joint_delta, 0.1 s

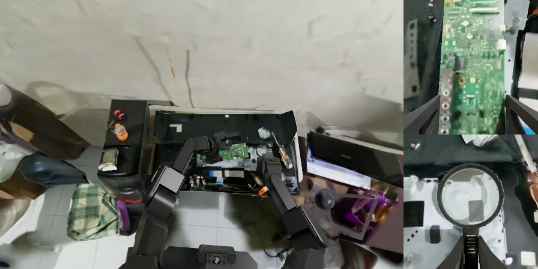R joints -35 27 41 -77 -39 -27 59, 564 -241 31, 54 0 -84, 2 -100 2, 16. L joints 53 -2 -33 42 18 -56 -51, 578 -19 61, 19 -50 -85, -97 -23 -8, 71. Camera 54 39 1254, 46 3 -89, 7 -100 1

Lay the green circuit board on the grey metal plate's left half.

R505493504513501500494484 L512515481451478494544459
